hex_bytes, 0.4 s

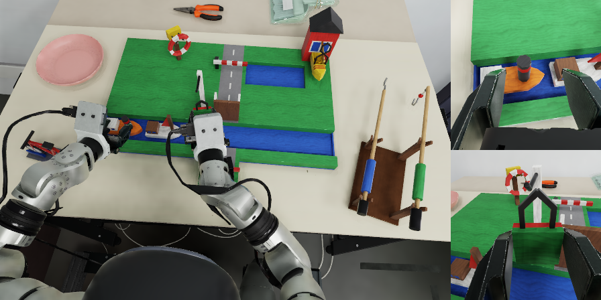R -48 517 323, -18 11 98, 98 4 18, 37. L -243 561 321, 20 54 82, 97 -1 -23, 48. Camera 660, 0 91 42, 100 0 0

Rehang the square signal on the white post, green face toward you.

8018107F68057FB7F3FFF82267E8D29036B67597B4
